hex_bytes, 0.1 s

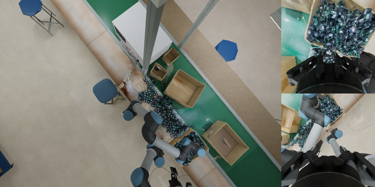R 218 830 -537, 0 100 0, -11 0 -99, 85. L 531 1268 -459, 4 100 -2, -53 0 -85, 32. Camera 1510, 0 100 5, 100 0 0

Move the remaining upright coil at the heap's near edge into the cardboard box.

8008008008008008000038EC83689D8048118CEFFE
